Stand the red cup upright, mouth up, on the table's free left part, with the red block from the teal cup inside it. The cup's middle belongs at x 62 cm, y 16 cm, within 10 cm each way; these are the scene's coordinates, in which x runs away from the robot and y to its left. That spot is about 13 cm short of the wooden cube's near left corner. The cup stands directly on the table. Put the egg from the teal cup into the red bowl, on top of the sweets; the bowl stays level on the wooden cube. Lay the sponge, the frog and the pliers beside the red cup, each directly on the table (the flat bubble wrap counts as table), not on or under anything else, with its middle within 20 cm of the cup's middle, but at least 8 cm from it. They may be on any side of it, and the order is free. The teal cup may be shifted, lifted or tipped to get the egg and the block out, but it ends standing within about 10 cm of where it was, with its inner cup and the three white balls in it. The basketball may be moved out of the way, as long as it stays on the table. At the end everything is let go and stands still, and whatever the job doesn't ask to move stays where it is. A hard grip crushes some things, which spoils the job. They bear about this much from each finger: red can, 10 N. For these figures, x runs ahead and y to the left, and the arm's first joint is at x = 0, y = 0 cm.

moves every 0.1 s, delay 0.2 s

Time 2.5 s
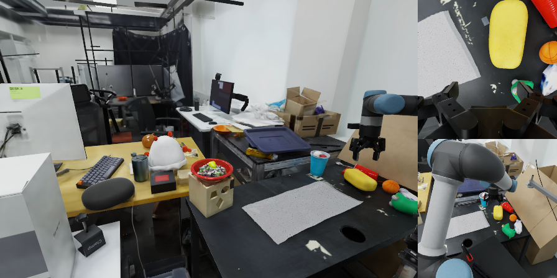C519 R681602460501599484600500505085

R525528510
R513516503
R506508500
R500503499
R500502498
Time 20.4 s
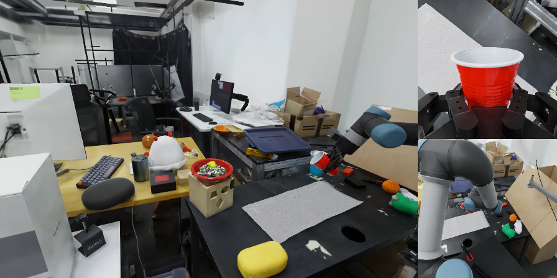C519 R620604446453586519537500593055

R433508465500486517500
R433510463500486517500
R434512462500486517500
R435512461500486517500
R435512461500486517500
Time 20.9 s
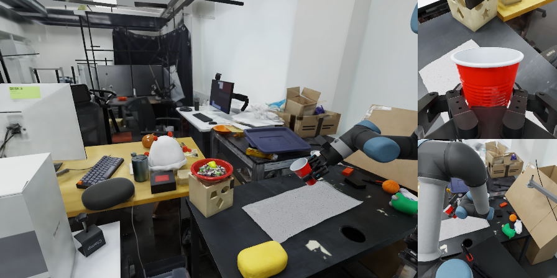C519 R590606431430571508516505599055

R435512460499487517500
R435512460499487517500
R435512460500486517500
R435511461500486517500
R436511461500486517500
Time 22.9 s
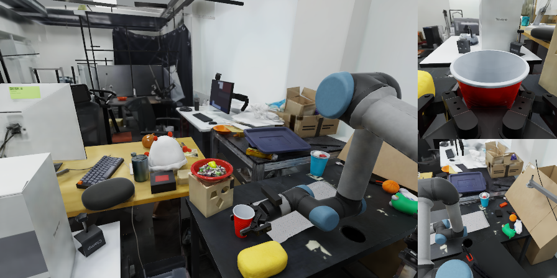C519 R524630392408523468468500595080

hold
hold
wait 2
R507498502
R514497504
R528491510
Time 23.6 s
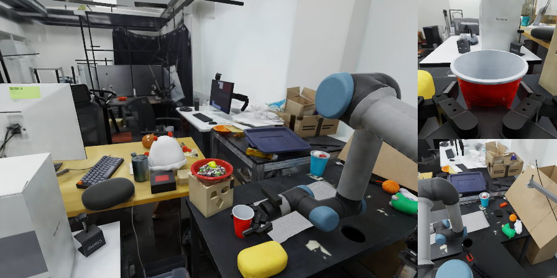C519 R524630392408523468468500595085

R537487514
R545469517499505495500
R546455517497509490500
R549445516495514484500
R552446515494515482500
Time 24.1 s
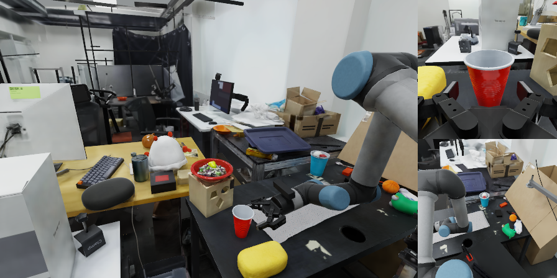C519 R540622397408527472472504596085

R562461511494516481500
R569475509494516481500
R576490506494515481500
R576495504494515482500
R578498503494515482494
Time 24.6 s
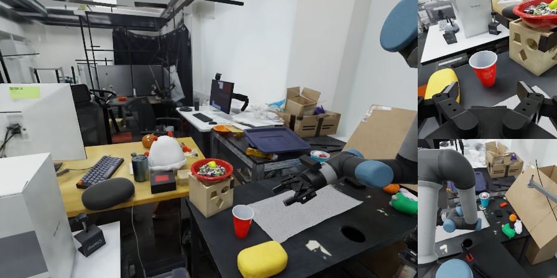C519 R567606401415551490499518598085

R578498504494515483494
R578498504494515482494
R577498503494514483500
R577499502494515482500
R578498503494515483500
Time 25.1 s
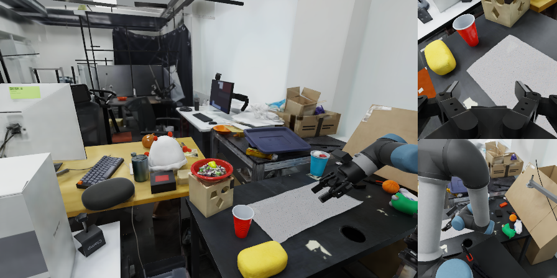C519 R602606403431572501527524593079

R578499503494515482500
R578498502494515483500
R578499501493515482500
R578498501494515483500
R578498502494514482500
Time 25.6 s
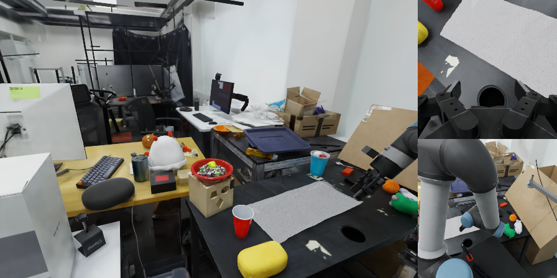C519 R637606404454588507553522582079

R578498503494515482500
R579498504494515482500
R579499504494515482500
R578503508494515482500
R576508513494516481500
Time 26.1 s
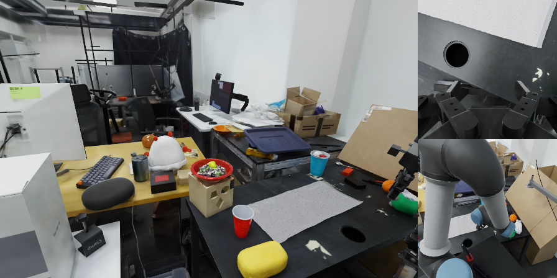C519 R671606405481598505575511566079

R574516521496512486500
R570521525497507492500
R560526529
R552527530
R537523525
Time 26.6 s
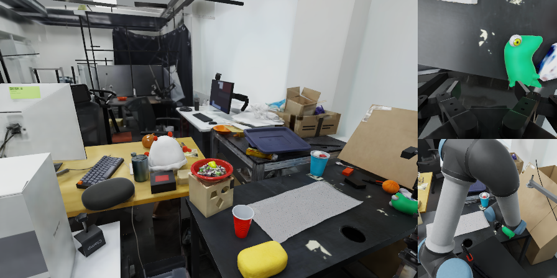C519 R703613414500600500585500553079

R527518519
R513509510
R507505504
hold
hold
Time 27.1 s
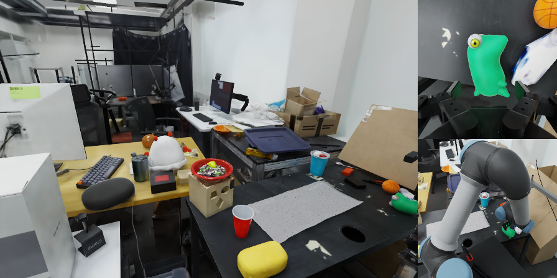C519 R713621422500600500585500553079

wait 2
R496506505500492500500
R490513510500485500500
R488524511500484500500
R490529509501488500500
R495528505501494500500
R498522503500497500500
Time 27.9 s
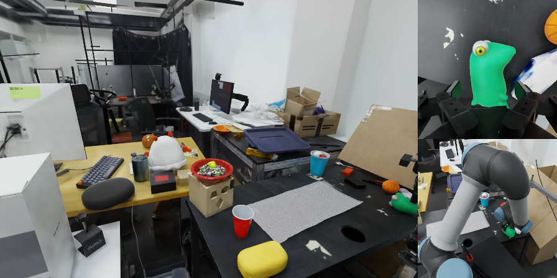C519 R710628425500600500575500566079

R500516502
R499514502
R499509502
R499505501
R499500501501500500460
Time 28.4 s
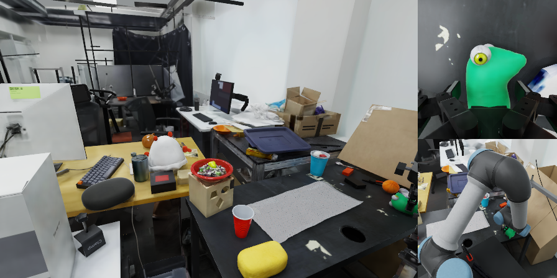C519 R710636425500600499574501567079

R499500501501500500460
R499499501500500500460
R500499500500500500460
R500500500500500500460
R500499500500500500460
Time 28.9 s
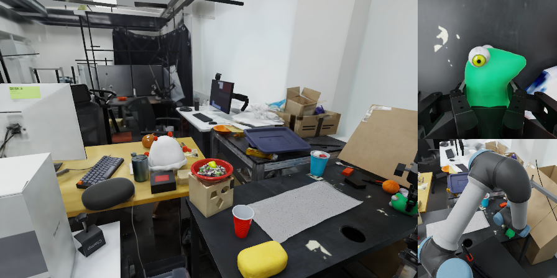C519 R710636426500600500574500568053

R500499500500500500460
hold
hold
R498491500500498500490
R497481500500496500490
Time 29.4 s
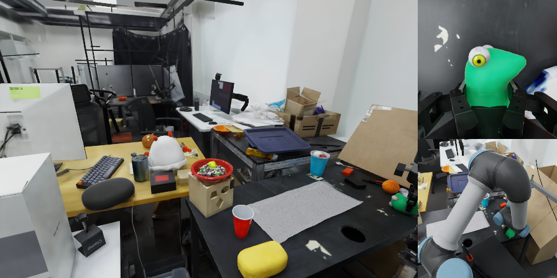C519 R710636426500600500574500568053

R490464500500492500490
R485454500500489500490
R463453499500485500490
R446460498500482499490
R429478497500482499490
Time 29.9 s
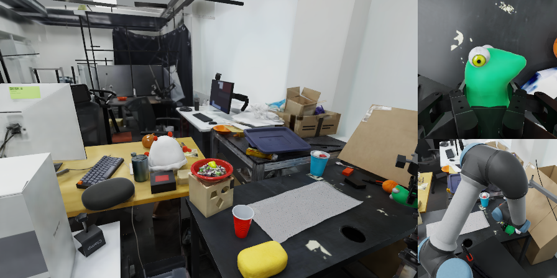C519 R705621425500600500565501576053

R426490497500483500490
R423499497500484500490
R423498498501484500490
R422498498501484500490
R423499498501485500490
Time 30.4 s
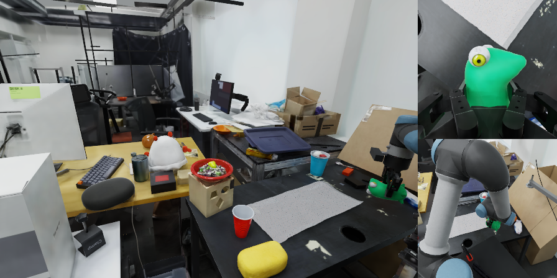C519 R672616424500600499542500591053

R422499497500485500490
R423499497500485500490
R423499497500484500490
R423499498501484500490
R422499498501485500490
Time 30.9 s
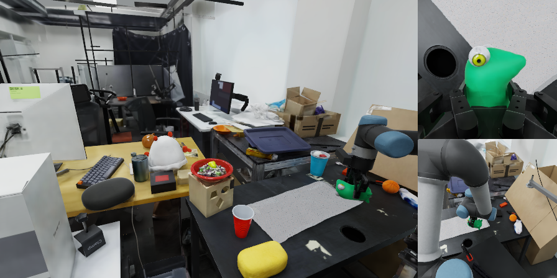C519 R637616422500600500520500598053

R423500497500485500490
R422500497500485500490
R423501497500484500490
R423501497500485500490
R423501497499485500490
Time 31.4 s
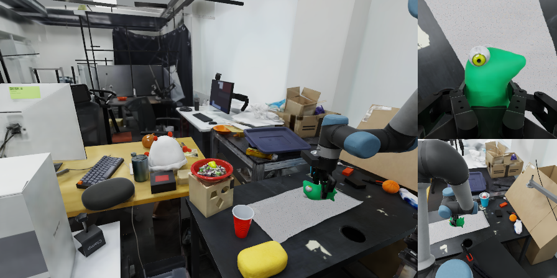C519 R602616421500600500495500600053

R422503497499484500490
R423505497500484500490
R432521497500487500490
R440534497500490500490
R461543498500495500490
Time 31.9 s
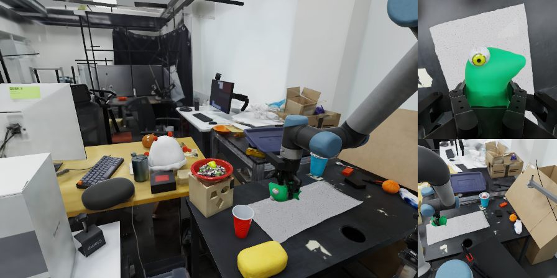C519 R568617420500600500472500596053

R474540498
R489532499
R492525500
R496513500500500500525
R497505500500500500525
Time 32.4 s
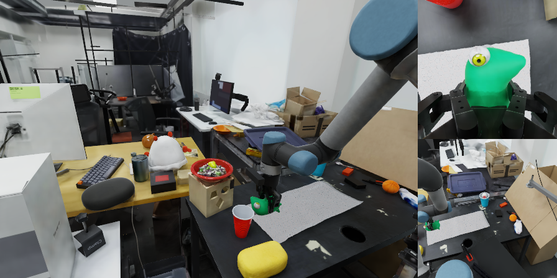C519 R557633419500600500468500595053

R499500500500500500525
R499500500500500500519
R499500500500500500508
hold
hold
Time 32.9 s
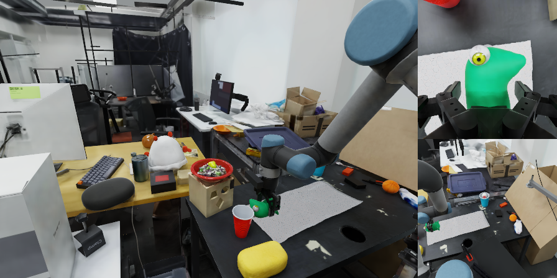C519 R557635419500600500468500595078

hold
R500493500
R500486500
R500470500
R501461500
R519455506501503499500
R536458513501506498500
R557472521502511497500
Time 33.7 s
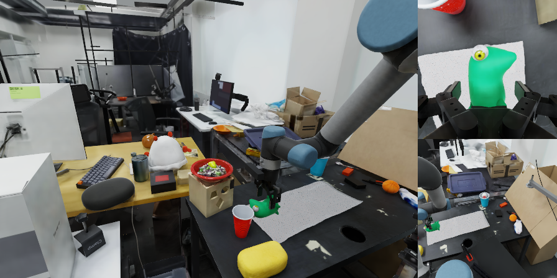C519 R558622419500600500468500595078

R565486524502512496500
R571496526502513496500
R571496526502513496500
R571496526503513496471
R571496525503513495471
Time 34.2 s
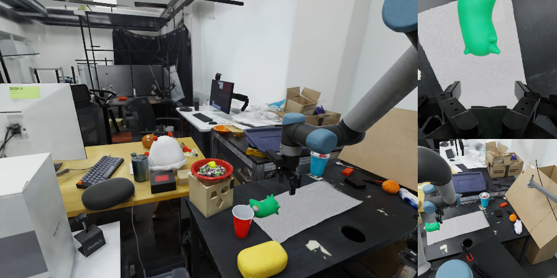C519 R585615430506600502486499599078

R571496526503513495472
R571495526502514496486
R571496526503514496500
R571496526502513496500
R571496526503513496500
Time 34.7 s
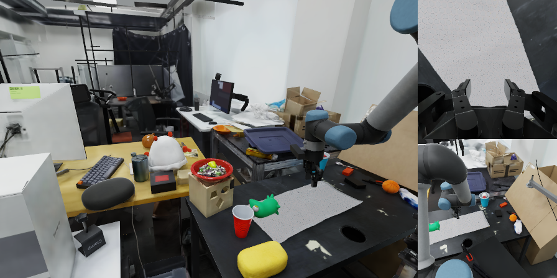C519 R616614442514599504506495600049

R572497526502513496500
R572498525503514496500
R571499526502513496500
R571498525502513496500
R571498525502513496500
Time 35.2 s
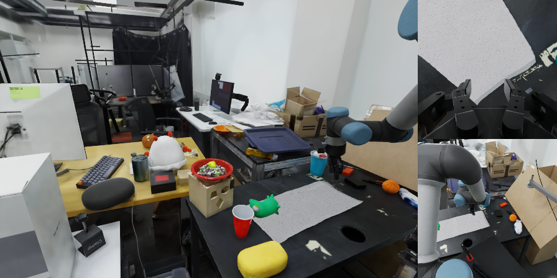C519 R648613454521598505526490596049

R571499525502514496500
R571500525502514496500
R570503526502513496500
R569506527502513495500
R567514531502511496500
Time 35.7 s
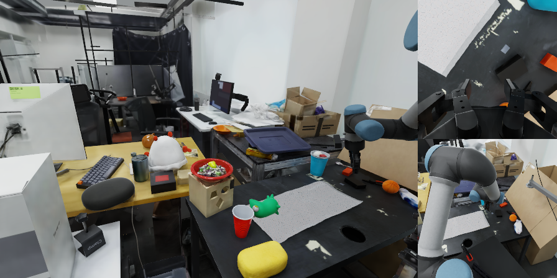C519 R679611466528596503544484589049

R565518533501509497500
R557523532500505499500
R550524530
R536523523
R527519517
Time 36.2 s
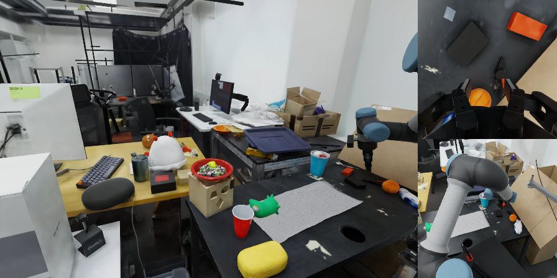C519 R705619480532595502553481582049

R513512507
R507506502
R502502499
R502502499
R502502499
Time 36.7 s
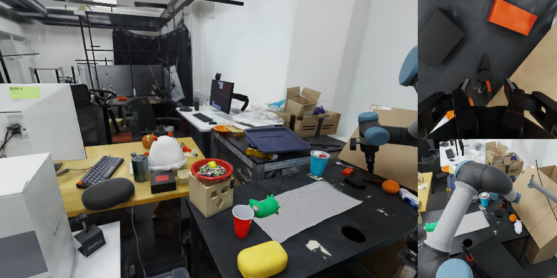C519 R712623485532595501553481582049

R501502499
hold
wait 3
R500510499497499502488
R500520498494497505488
R504526498494497504489
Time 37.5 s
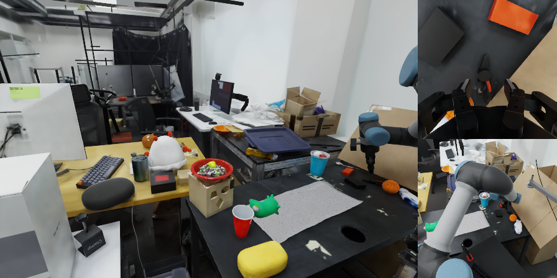C519 R712624485532595501553482583048

R507526497497499502500
R508521497
R507517498
R506513499
R507512499
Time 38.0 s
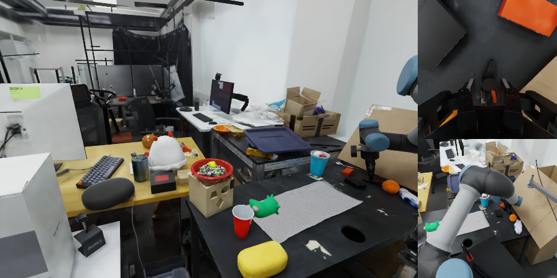C519 R714635483528596496552488585037

R505507499
R503503500
R500500501501500500463
R500500501501500500463
R500499501500500500464
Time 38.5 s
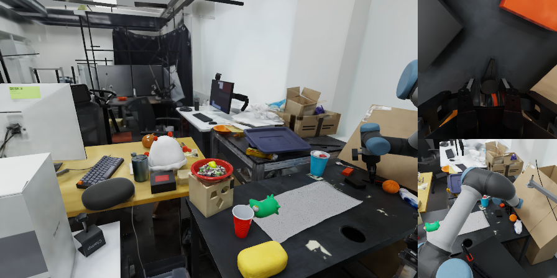C519 R716638483528596496552488585036

R500499500500500500473
R500500500500500500473
R500500500500500500473
hold
hold
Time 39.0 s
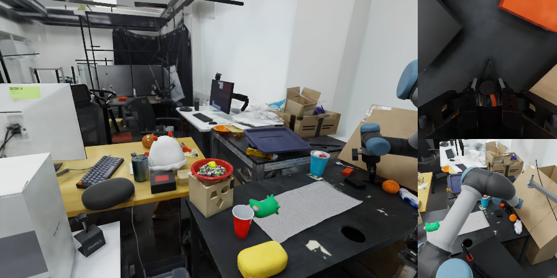C519 R716638483528596497552488584027

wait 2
R494497504
R489495507
R484491510
R483488511
R478474509501498499490
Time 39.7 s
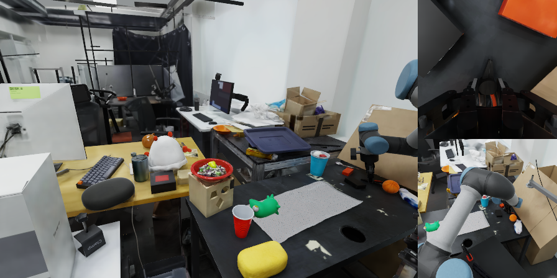C519 R713637485528596496552489585027

R474462506501497499490
R468449489501493500490
R464446474500489500490
R453453461500486500490
R446464460501486499490
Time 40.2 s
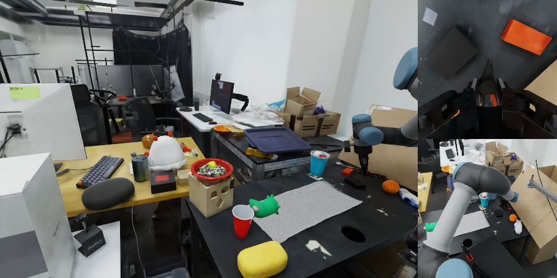C519 R701622482528596498546489588027

R439481459501487500490
R437490460501487500490
R435497460500487500490
R434497460500486500490
R434498459500486500490
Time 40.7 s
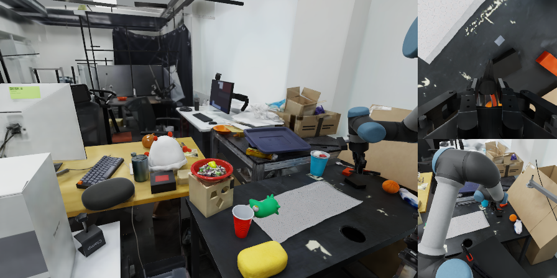C519 R675614463528596504527488596027

R434498460501487500490
R435499459501487500490
R435499460501487500490
R434498459500487500490
R434498459500487500490
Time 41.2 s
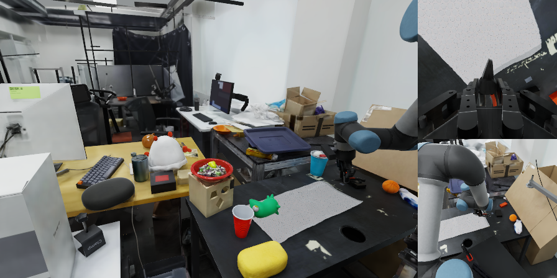C519 R646615444526596510506488599027

R435499459500487500490
R435499459501487500490
R435499459501487500490
R435499458501487500490
R435500458501487500490
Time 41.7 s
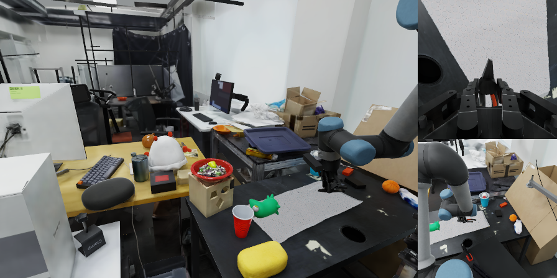C519 R617616426524596515486488598027

R434499458501487500490
R434499459500487500490
R435499459500487500490
R436505459500487500490
R436509460501487500490
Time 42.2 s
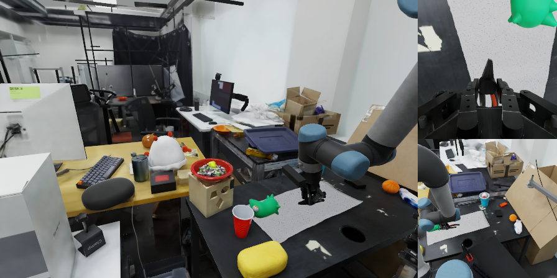C519 R588616407521596519467489594027

R443525466500491500490
R449537472500495500490
R465542482
R475538488
R486528494
